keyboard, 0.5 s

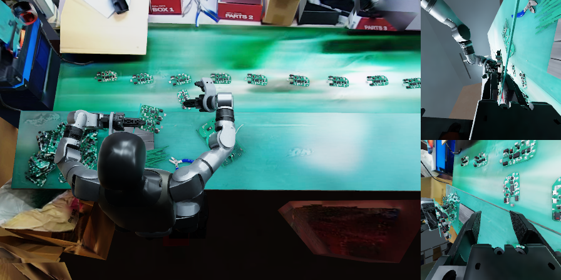R -74 1288 545, -70 67 25, 71 65 26, 49. L -238 1243 450, 99 13 0, -13 97 19, 7. Camera 1360, 0 95 30, 100 0 0

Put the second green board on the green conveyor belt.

R> a18 r53 s28 k2 q9 j16 x9 L> d8 r17 s9 i4 e7 l4 x7
